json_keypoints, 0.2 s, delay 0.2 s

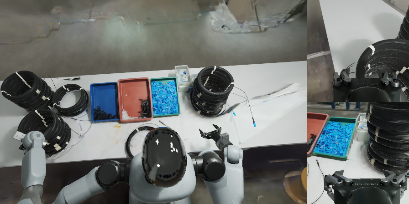R 302 -350 187, 79 20 -57, 24 -97 0, 102. L 283 839 250, 27 66 -70, 93 -38 1, 72. Camera -117 31 1371, 48 -2 -88, -8 -100 -2
{"right": {"points": [206.2, -373.5, 255.7, 286.9, -290.7, 186.9, 316.2, -408.9, 186.8]}, "left": {"points": [249.9, 759.8, 334.1, 324.9, 821.4, 250.0, 240.1, 855.8, 249.4]}}

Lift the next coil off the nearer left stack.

{"left": {"points": [251.0, 764.3, 320.0, 325.4, 826.4, 235.8, 241.0, 860.6, 235.7]}}
